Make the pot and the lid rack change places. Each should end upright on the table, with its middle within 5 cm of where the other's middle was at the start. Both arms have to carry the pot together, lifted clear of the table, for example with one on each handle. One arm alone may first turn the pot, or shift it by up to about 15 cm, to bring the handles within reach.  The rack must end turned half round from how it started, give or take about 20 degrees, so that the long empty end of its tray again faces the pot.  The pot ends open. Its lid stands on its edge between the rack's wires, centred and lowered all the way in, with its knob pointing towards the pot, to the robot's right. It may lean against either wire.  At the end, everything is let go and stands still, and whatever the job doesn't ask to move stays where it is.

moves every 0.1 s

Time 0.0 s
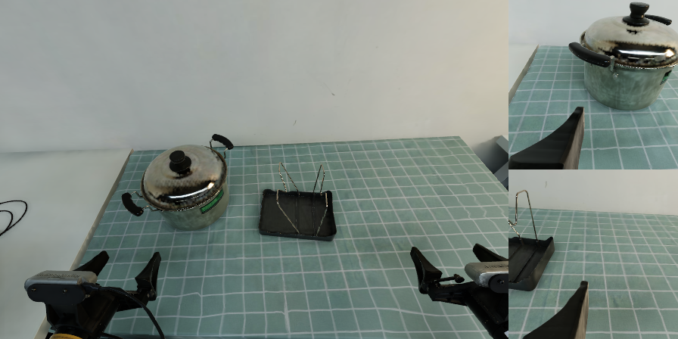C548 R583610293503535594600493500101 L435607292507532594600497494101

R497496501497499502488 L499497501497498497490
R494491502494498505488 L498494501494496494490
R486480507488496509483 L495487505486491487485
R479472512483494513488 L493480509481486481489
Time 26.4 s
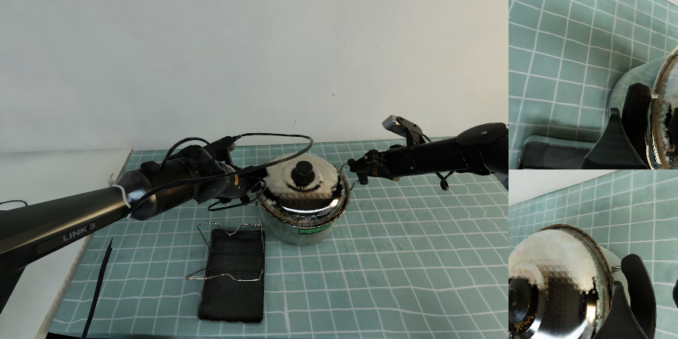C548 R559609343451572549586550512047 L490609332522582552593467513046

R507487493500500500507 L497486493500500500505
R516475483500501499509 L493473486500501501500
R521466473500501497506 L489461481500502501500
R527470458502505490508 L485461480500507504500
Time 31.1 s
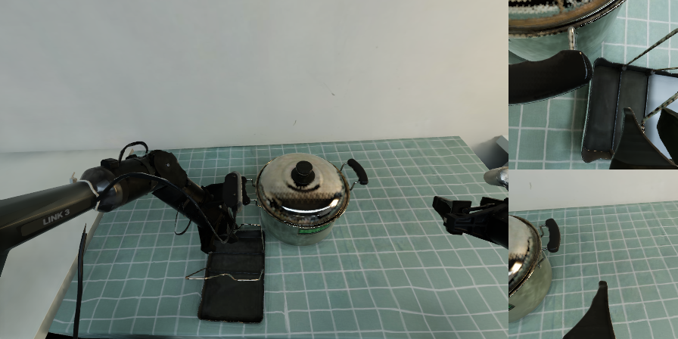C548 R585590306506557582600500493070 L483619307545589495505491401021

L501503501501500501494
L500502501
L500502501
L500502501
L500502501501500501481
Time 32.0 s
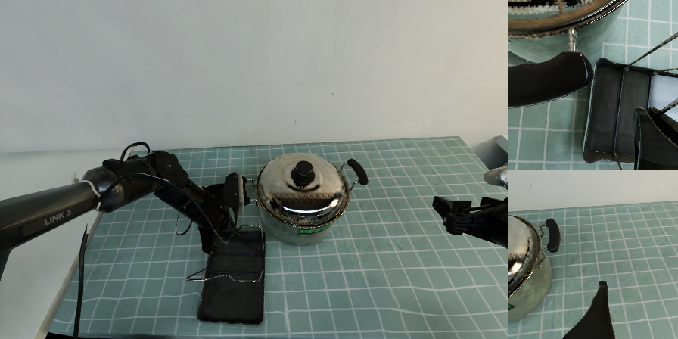C548 R585590306506557582600500493070 L483619307545589495506492400003

hold
L500495499
L500490499
L500484500
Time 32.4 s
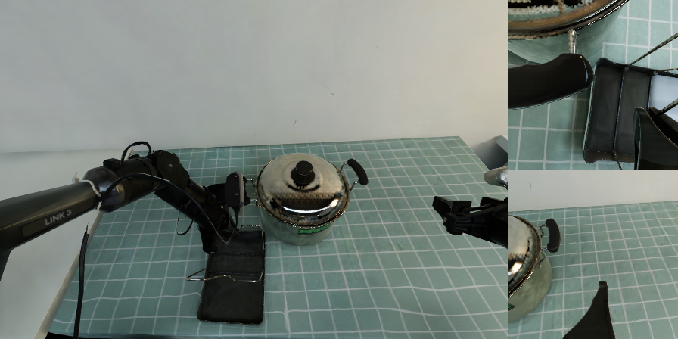C548 R585590306506557582600500493070 L483619307544590495506492401003

L499478500
L500479500
L501482501
L502487501
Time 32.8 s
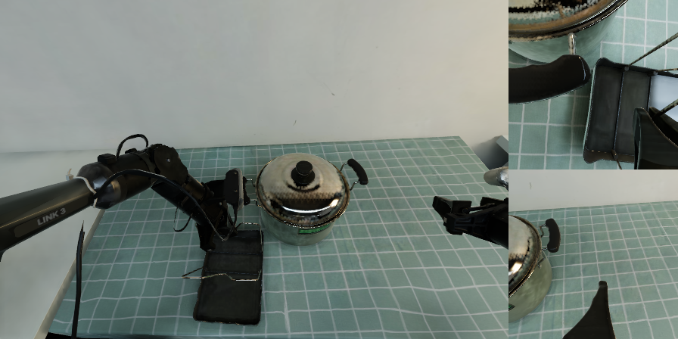C548 R585590306506557582600500493070 L482616307543590494505491401003

L502489502
L502489502
L502489502
L501491501
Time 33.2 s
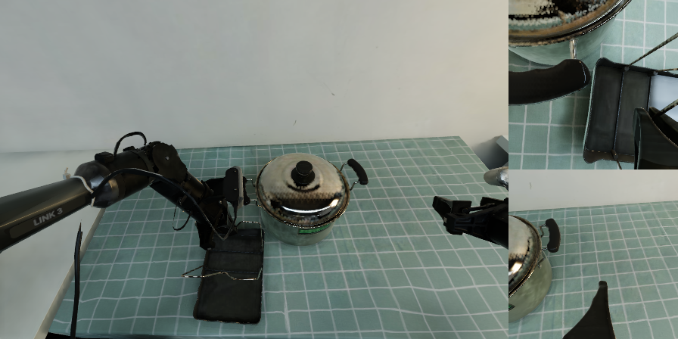C548 R585590306506557582600500493070 L483614307543590495505492400003

L501494501
L501497501
hold
hold
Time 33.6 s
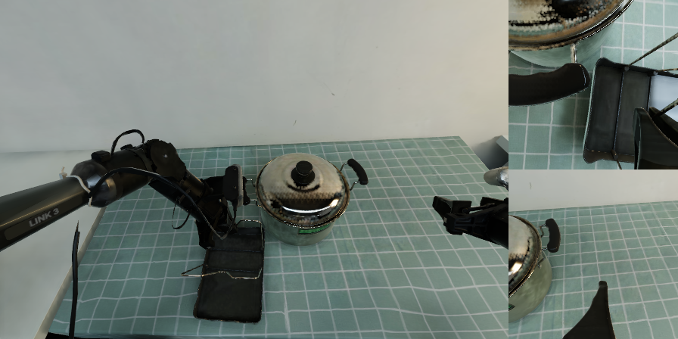C548 R585590306506557582600500493070 L483613307544590495505492400003

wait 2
L493500502500496500497
L486499505500492500498
L468498511500483500498
L453499515500476500498
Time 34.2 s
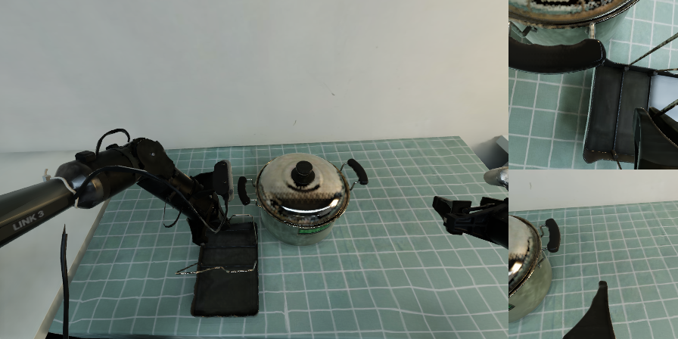C548 R585590306506557582600500493070 L477612310544590500516493402003

L440499520500468500497
L435500524500464500498
L435500526500461500498
L436501528500459500498
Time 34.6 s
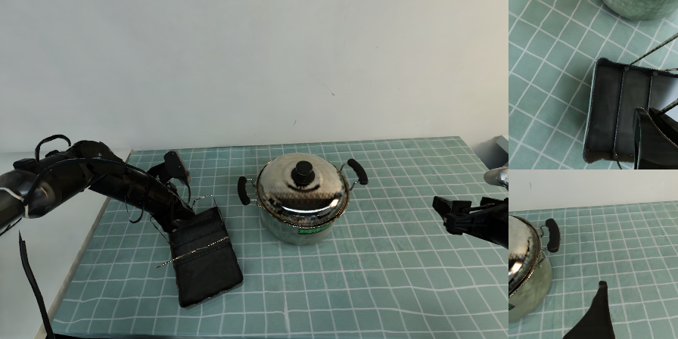C548 R585590306506557582600500493070 L456611317541590517553492416003

L443502530500458500498
L448502532500458501498
L457503534500459501498
L462503537500460502498
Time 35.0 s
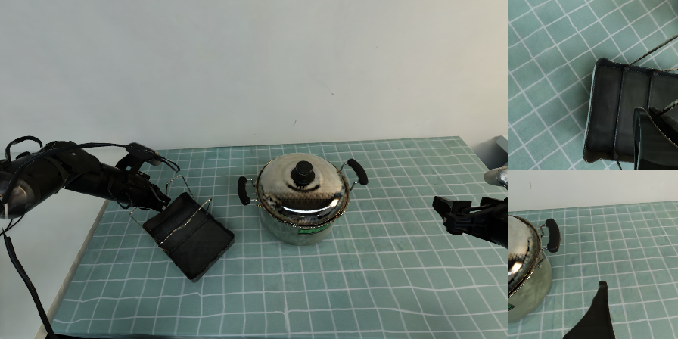C548 R585590306506557582600500493070 L442610325531590531582491444003

L471503538500463502498
L478503537500466502498
L486504536501470501498
L491504536501474501498
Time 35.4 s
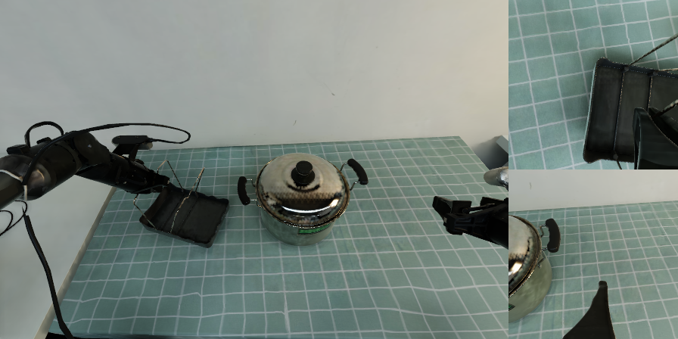C548 R585590306506557582600500493070 L435611337514591539598491485003

L495508537502480502497
L497511538502486502498
L498516530503493502498
L499518523503497502498
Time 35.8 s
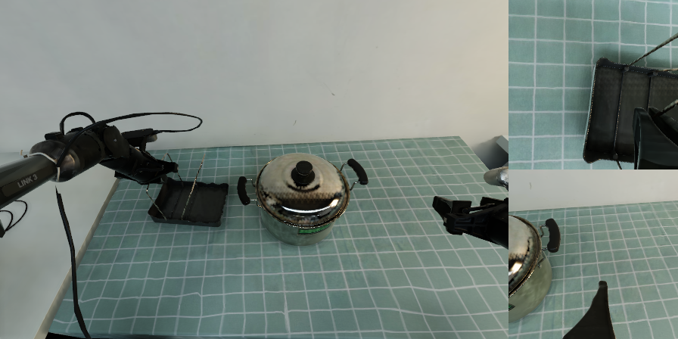C548 R585590306506557582600500493070 L434616346507591540600491502003

L499514515503500502498
L499510510503501502498
L499504508503501502498
L499504506502501502498
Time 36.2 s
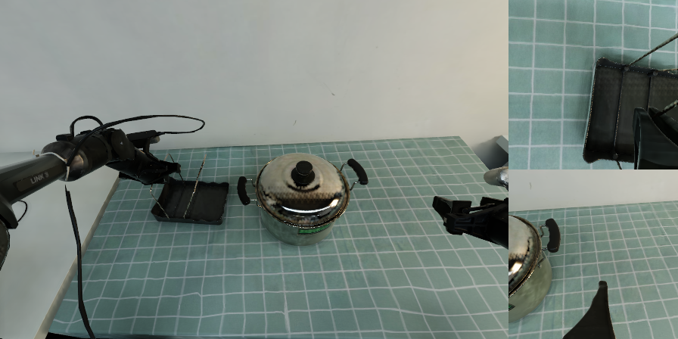C548 R585590306506557582600500493070 L434618348507591541600492503003

L500504504502501502528
L500503504502501502528
L499504504502502502518
L499504503501502502500
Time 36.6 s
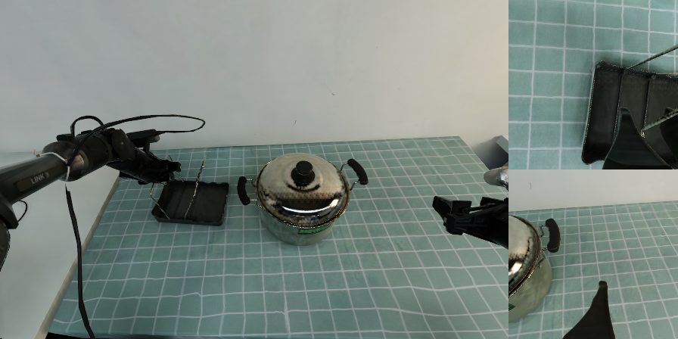C548 R585590306506557582600500493070 L434618349507590543600491503029

L499505501
L500505500
L500504499
L500503499
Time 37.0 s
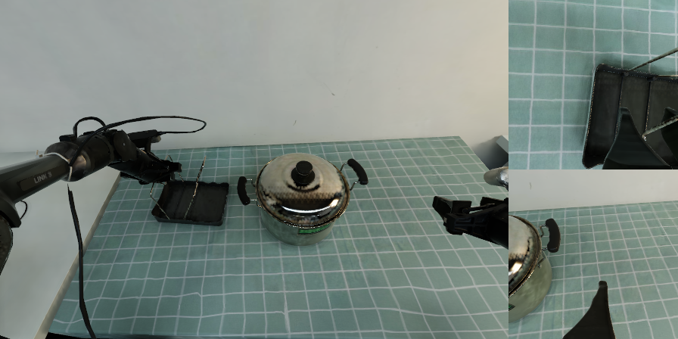C548 R585590306506557582600500493070 L434619350506590543600492502029

hold
hold
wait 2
L499492497500500500507
L499484494500500500507
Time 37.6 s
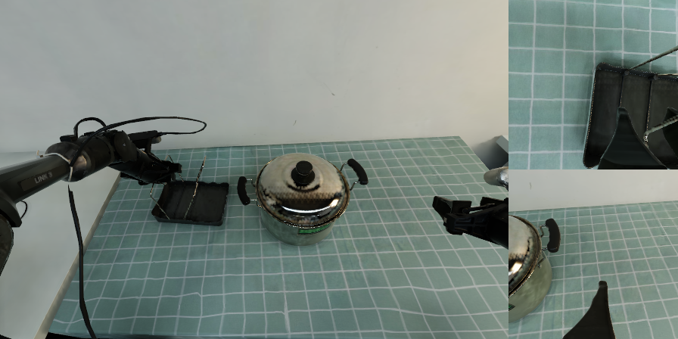C548 R585590306506557582600500493070 L434619350506590543600493502033

L500467489501500500509
L502451485502501500506
L517448492509505500508
L533453500514509500506
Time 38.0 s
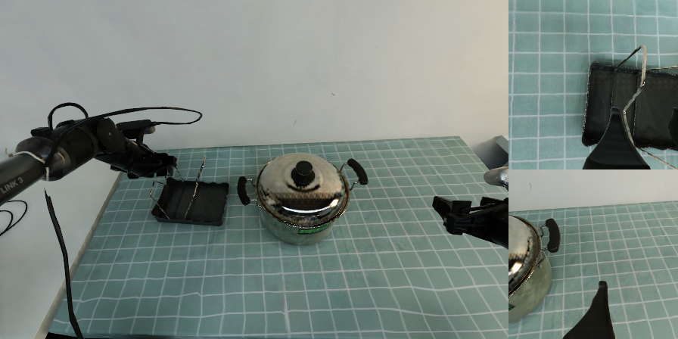C548 R585590306506557582600500493070 L437606346507588546600494497045

L557465507521514499508
L573474512526518499506
L583479507528520496508
L585478502529520494506
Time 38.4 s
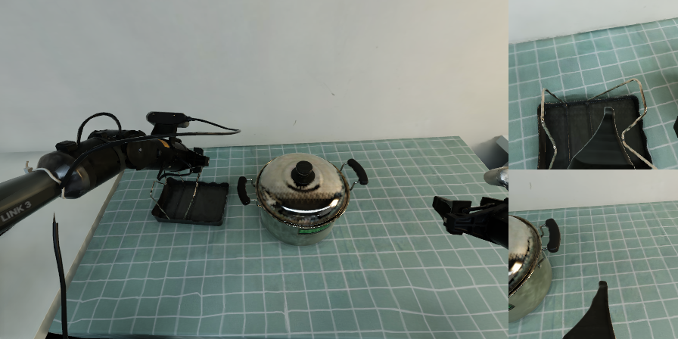C548 R585590306506557582600500493070 L461600348520574564596497473055

L584476491528520492507
L583474483527521490505
L580474472525521489507
L577473465524521487505
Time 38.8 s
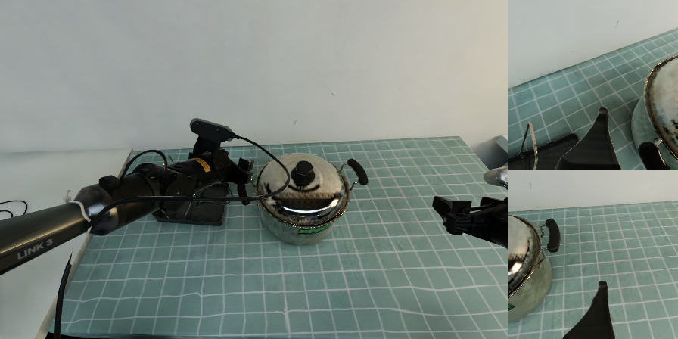C548 R585590306506557582600500493070 L489596342544551573586499449064

L569474457521520486505
L563475453519520486500
L545478460515515488500
L532482469511511490500
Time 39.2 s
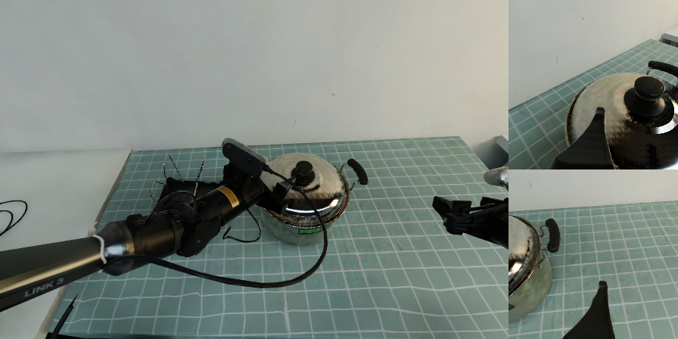C548 R585590306506557582600500493070 L509591328565531569573501431067

L516486483506505493500
L506490493503502496500
L501492499
L499494501
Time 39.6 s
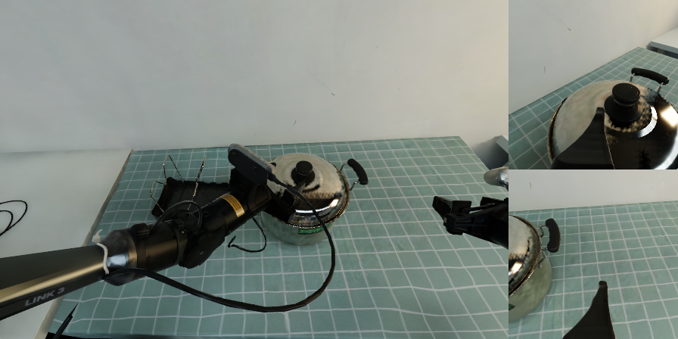C548 R585590306506557582600500493070 L512590324569527568570501428067

L499494501
L499493501
L499494501
L499495501
L499496501
L499498501
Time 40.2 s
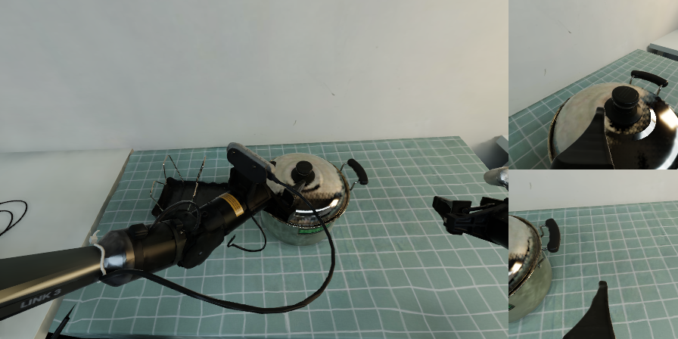C548 R585590306506557582600500493070 L512588324569526568570501428067

hold
hold
hold
hold
L504508503
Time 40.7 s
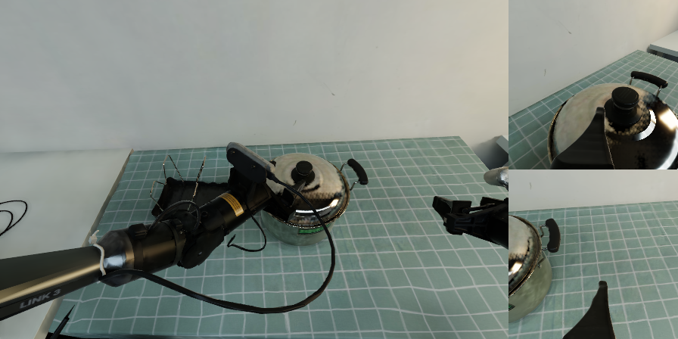C548 R585590306506557582600500493070 L512588324569525568570501429067

L507517507
L518520518
L528520527
L530514530500500500492
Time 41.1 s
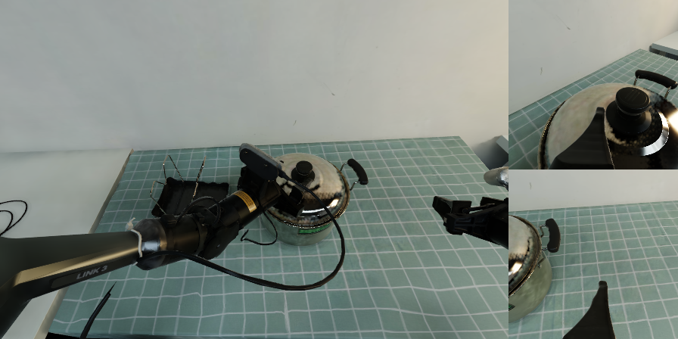C548 R585590306506557582600500493070 L518593330569525568570500429066

L528510528501500500492
L520508520500500500494
L513507513
L506505507500500501491
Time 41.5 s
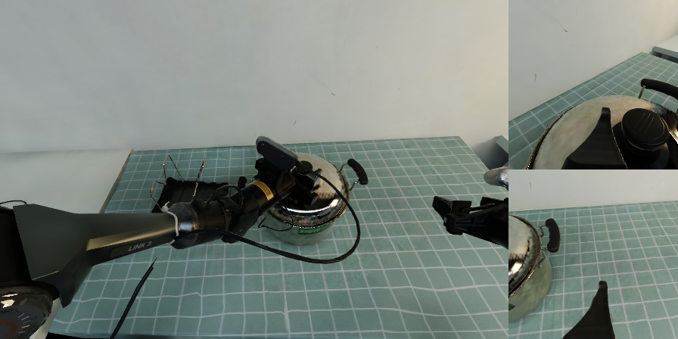C548 R585590306506557582600500493070 L524595336569524568570500429057

L503505504500500501491
L502505502
L501505502
L501504502
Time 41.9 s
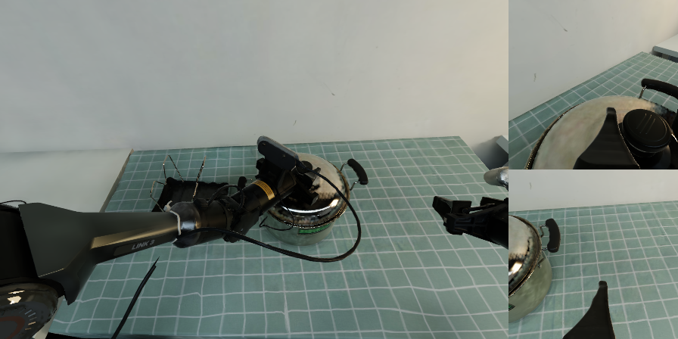C548 R585590306506557582600500493070 L525595337569524568570500429050

L501503502
L501503502500501501460
L500502501500500501460
L500501500500500501464
